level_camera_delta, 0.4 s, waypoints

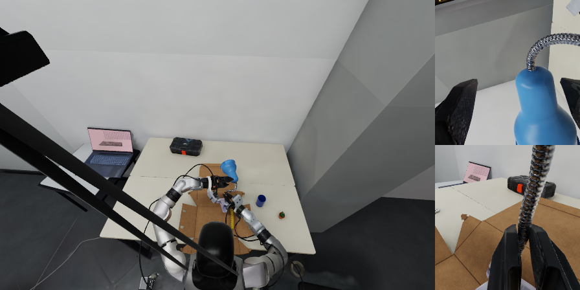R 46 876 446, -68 1 73, 73 -4 68, 10. L 58 710 426, 96 24 17, -27 94 19, 73. Camera 1034, 0 72 69, 100 0 0

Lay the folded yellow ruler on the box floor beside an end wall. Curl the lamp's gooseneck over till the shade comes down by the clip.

R499492500504500500490 L499507502498499502502
